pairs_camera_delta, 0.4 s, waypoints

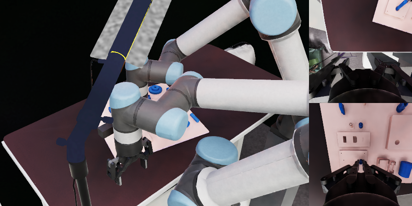R -60 80 1328, 0 79 61, 90 -27 35, 11. L -67 206 1002, 2 79 61, 75 -42 51, 85. Camera 925, -1 -79 -61

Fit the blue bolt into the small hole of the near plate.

R: position x=+1 y=+4 z=+3 rotation rx=+0.0 ry=+0.3 rz=-0.1 grip=-9 | L: position x=+0 y=+0 z=+0
